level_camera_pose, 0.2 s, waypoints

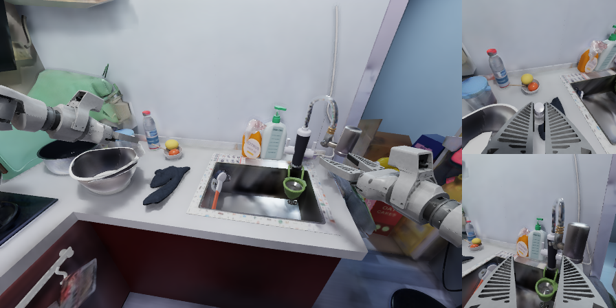R 321 310 461, -24 19 95, 97 0 24, 89. L -351 320 595, 31 61 73, 92 0 -39, 19. Base. Camera 554, 1 54 84, 100 -1 0
R580577365476519595597500524089 L412580399531561573592500461019 B500500500

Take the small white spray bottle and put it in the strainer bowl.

R590577365473520594596499528090 L400582401531561573592500461006
